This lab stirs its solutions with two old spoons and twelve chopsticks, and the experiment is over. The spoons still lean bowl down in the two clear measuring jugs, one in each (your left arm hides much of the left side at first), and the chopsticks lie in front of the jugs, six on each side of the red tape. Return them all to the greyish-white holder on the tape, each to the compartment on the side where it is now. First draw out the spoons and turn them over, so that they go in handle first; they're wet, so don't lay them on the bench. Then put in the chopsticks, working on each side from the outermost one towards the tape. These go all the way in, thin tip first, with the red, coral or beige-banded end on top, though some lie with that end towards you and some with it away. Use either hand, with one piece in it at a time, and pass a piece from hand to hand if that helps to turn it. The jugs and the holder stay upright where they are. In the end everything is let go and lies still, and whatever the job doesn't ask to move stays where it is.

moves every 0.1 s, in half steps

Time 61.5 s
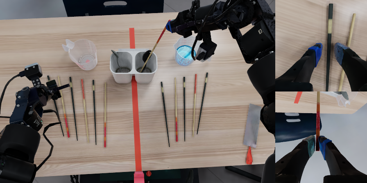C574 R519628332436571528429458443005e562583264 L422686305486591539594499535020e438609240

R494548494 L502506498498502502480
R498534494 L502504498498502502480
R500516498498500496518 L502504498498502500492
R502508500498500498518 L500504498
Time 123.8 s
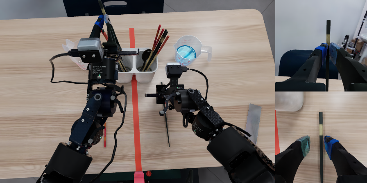C574 R523682303482590540598516508021e559615239 L481607328501474596598483494005e457621229

R500522496 L510570495
R500520496 L508568494
R500514498 L510568495
R498512498 L510570495e509498511
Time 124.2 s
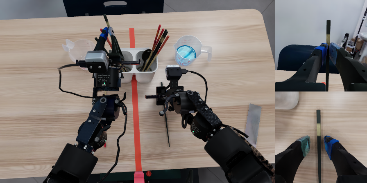C574 R523685302482590539598516508021e558616239 L482620327501474597598483494005e460622229

R498508500 L508566494e507496514
R498506500 L508560496
R500506500 L508554498
R500506498500500500479 L508546498
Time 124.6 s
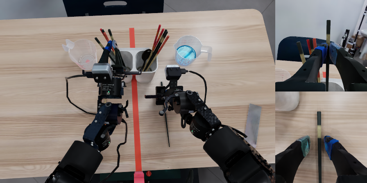C574 R523686303482590540598517508016e557616239 L483633325502476597598483494005e462621231

R500506496498502500479 L506524500
R498504494498500500490 L506506500502500498518
R498504494 L504502500502500498518
R502490496502500502500 L504500500500500498513e492496508
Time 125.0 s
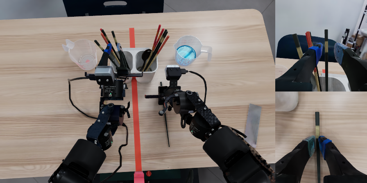C574 R522686303481590540598517508005e557616239 L484635325501475597598482494020e464621232

R506478498504502502500 L502500502e489496509
R512452505514504503496 L503502490
R523430513522508501496 L495504480498500502500
R521438511520506501496 L495506478
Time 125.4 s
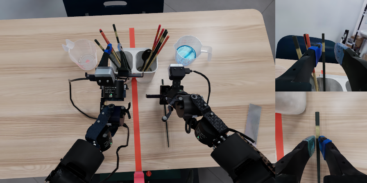C574 R523677303480585548598519507005e562616235 L484634324502474597598483493021e462621231

R517438511522506501496 L494526462490500501500
R515430513528506502496 L495538448484500503500
R511430511528506502496 L495542444482502503500
R509432511526506502496 L493550442478502503500
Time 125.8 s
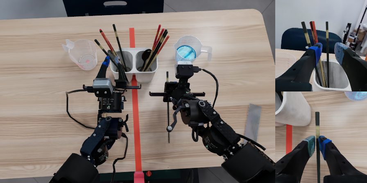C574 R525664305481576562598520505005e567615230 L482639316502483599599484496021e457623223

R505430510526506502496 L492554439474500502500
R505430512526506502496 L494556440474502504500
R503430512528506502496e498508472 L494556438472502504500e464496458
R501426514530506502496e492512469 L492556435472502504500
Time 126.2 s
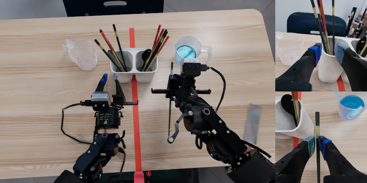C574 R526651307484563576598519505005e569615226 L480648306502499600599487498021e452623215

R495434510524506505496 L494550440474502502500
R489434513524504505496 L492552439472500502500
R493426522530506504496 L494552436472500502500
R493432520528506504496e475516485 L495548442474502502500
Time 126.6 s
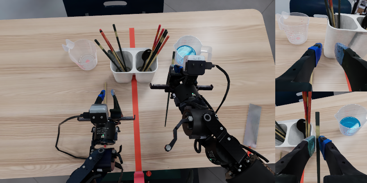C574 R525638310486548587598520505005e568616224 L478656295501515599600490500021e447622208

R491432521526506506496e465520486 L493548442474502502500
R487432523526506508496 L492546439474500502500e495492454
R487436523526504506496 L495544442474500502500e501492454
R486434525528504504496 L494542440474498500500
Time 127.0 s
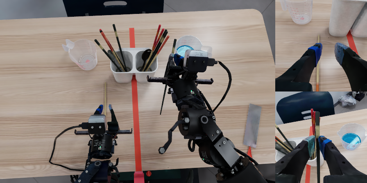C574 R523627314488534593597522504005e562619223 L476664286501531595600494501021e446620201

R486426531532506504496e450518503 L498540440474500500500
R486434529528506504496e444518501 L495536446478500501500
R486440529526506508496 L495536446476502501500e500490466
R486438531530506506496 L497540442474502502500e504488462
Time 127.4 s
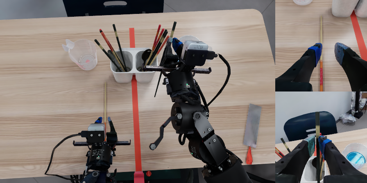C574 R521615320491514599597523505005e554622224 L474670277500544590600497502021e444618196

R488444527526506504496 L495532450478498501500
R486460525524504501496e457506510 L503528452480498499500
R486468525524504501496e457504510 L501526456482498501500
R490476525522506503496 L502526458484500501500
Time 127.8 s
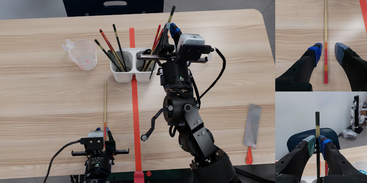C574 R518608324495498600597524506005e547622226 L472675269497554584600499504021e445617191

R495480518516504501496 L504518468488500499500e514494475
R495488516514502499496 L506514472490502499500e518494473
R495492514514504499496 L504514472488498497500
R497496514512504499496 L510514475488498495500
